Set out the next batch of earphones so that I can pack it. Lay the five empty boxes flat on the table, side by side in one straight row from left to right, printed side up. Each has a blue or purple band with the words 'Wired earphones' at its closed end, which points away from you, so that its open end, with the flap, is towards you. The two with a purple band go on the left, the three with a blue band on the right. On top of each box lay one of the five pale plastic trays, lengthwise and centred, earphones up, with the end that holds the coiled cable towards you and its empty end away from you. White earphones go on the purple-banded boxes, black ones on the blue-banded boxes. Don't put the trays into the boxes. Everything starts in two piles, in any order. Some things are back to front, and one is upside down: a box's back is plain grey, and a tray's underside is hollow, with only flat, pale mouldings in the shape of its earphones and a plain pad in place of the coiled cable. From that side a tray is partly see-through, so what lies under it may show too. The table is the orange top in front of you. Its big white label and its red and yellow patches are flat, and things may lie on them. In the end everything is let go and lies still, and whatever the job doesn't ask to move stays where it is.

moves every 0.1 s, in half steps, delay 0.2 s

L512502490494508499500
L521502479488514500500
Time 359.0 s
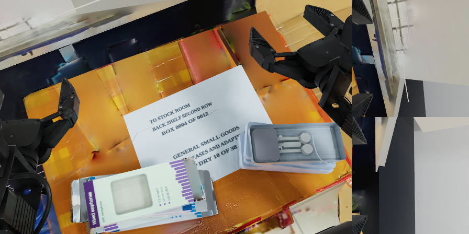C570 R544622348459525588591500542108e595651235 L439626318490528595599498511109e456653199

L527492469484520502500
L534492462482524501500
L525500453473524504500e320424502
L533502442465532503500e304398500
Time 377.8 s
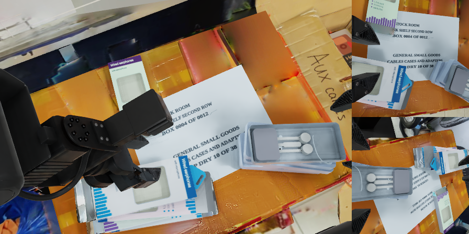C570 R567638293436577498497500600095e649600219 L487644283538591517539500408063e401574231

L490504472500514498527e485494463
L490504474500514500514
L494502485500510500505
L496502487500506500500
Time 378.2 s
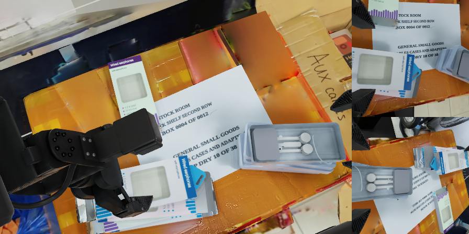C570 R567638293436577498497500600095e649600219 L485645278541590513529500404103e399574225

L496502487500506500500
L494502485500508500500
L494500485
L494502485500504500500
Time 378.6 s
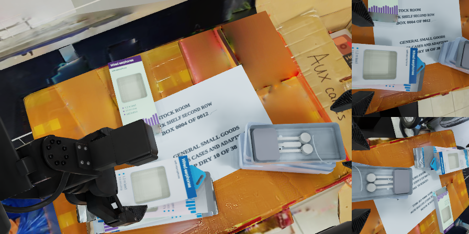C570 R567638293436577498497500600095e649600219 L484645275541591511524500403103e398574222

L497500492
hold
hold
hold
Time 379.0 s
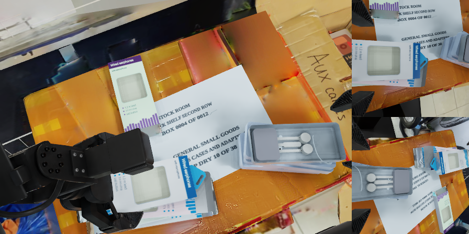C570 R567638293436577498497500600095e649600219 L483645273541591510523500403103e397574220

hold
L506520499
L510540499
L514548498
L514546498
L510532501498500500474
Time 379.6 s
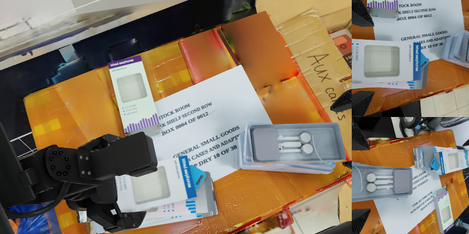C570 R567638293436577498497500600095e649600219 L485651273541591510522501403103e397576221

L504520503498500500474
L499508506500498500460
L499504506498498500460
L497502506498498500460
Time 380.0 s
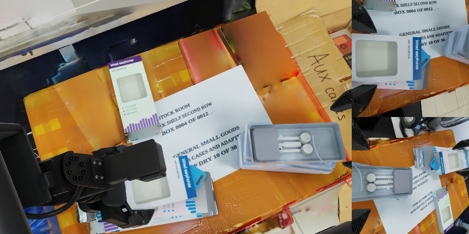C570 R567638293436577498497500600095e649600219 L486655273541591510521501402080e398578223

L497502506500498500460
L497502506500498500460
L497500504
L497500504
